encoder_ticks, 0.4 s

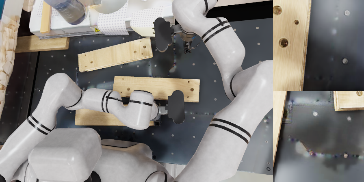R joints 63 79 -112 -59 -109 -89 113, 455 -216 77, 15 6 -99, 98 12 16, 20. L joints -102 -125 127 68 108 93 -190, 179 -110 18, 0 1 -100, -100 -4 0, 50. Camera 140 -215 752, 18 27 -95, 5 -96 -26
2762,2951,773,1378,808,1033,3331,20,886,630,3494,2817,3282,3101,-118,50

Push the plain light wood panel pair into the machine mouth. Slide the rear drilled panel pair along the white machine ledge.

2865,3085,725,1383,718,1079,3462,20,964,724,3580,2980,3226,3110,-172,50
